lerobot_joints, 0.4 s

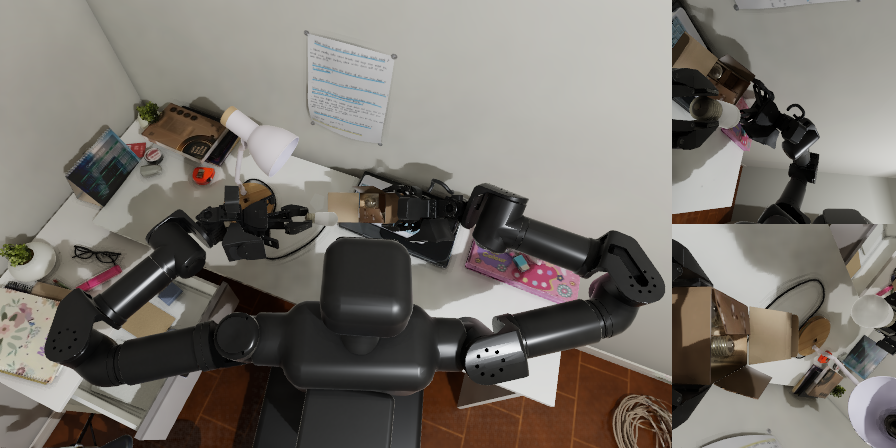R joints -121 -75 116 -142 -55 24 22, 371 -72 161, 34 73 -59, 85 2 52, 81. L joints 84 76 80 -144 84 2 -39, 292 127 234, 18 -98 -5, -98 -18 1, 25. Camera -164 47 1064, 47 1 -88, 3 -100 1
{"right_j1.pos": -121.0, "right_j2.pos": -74.8, "right_j3.pos": 115.8, "right_j4.pos": -142.5, "right_j5.pos": -55.2, "right_j6.pos": 24.4, "right_j7.pos": 21.6, "right_grip.pos": 77, "left_j1.pos": 84.2, "left_j2.pos": 76.5, "left_j3.pos": 79.6, "left_j4.pos": -144.0, "left_j5.pos": 84.2, "left_j6.pos": 2.4, "left_j7.pos": -39.4, "left_grip.pos": 24}

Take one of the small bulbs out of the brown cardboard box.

{"right_j1.pos": -122.9, "right_j2.pos": -74.6, "right_j3.pos": 113.3, "right_j4.pos": -141.2, "right_j5.pos": -82.1, "right_j6.pos": 30.2, "right_j7.pos": 27.8, "right_grip.pos": 72, "left_j1.pos": 84.0, "left_j2.pos": 76.3, "left_j3.pos": 79.9, "left_j4.pos": -143.7, "left_j5.pos": 84.1, "left_j6.pos": 2.6, "left_j7.pos": -40.2, "left_grip.pos": 12}
